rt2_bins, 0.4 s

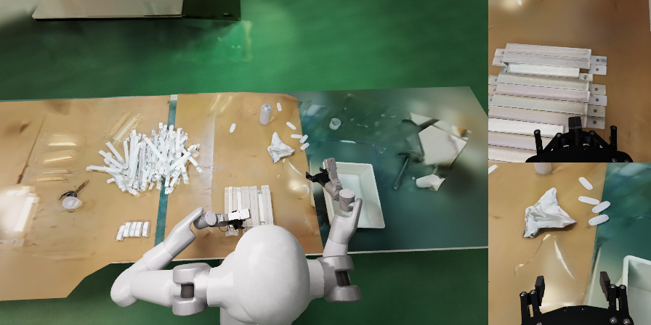R 456 -331 189, 76 20 -62, 26 -97 1, 71. L 244 54 126, 11 -63 -77, -99 -15 -2, 0. Camera 69 56 1231, 41 -2 -91, -6 -100 0

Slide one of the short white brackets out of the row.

0 128 128 128 128 128 128 0 119 121 124 132 130 114 255
